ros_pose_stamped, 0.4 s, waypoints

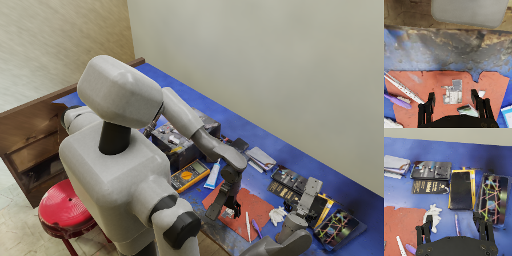R 464 -329 169, 77 22 -60, 26 -96 -1, 72. L 332 -122 46, -1 1 -100, -20 98 1, 64. Camera -199 -504 1054, 50 55 -67, 74 -67 0
right_pose: {position: {x: 0.4635, y: -0.3290, z: 0.1695}, orientation: {x: -0.886, y: -0.116, z: -0.444, w: 0.064}}
right_gripper: {position: 0.0724}
left_pose: {position: {x: 0.3320, y: -0.1218, z: 0.0463}, orientation: {x: 0.100, y: -0.995, z: -0.005, w: 0.002}}
left_gripper: {position: 0.0640}

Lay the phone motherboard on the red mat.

left_pose: {position: {x: 0.3347, y: -0.1239, z: 0.1088}, orientation: {x: 0.095, y: -0.995, z: -0.002, w: -0.001}}
left_gripper: {position: 0.0719}
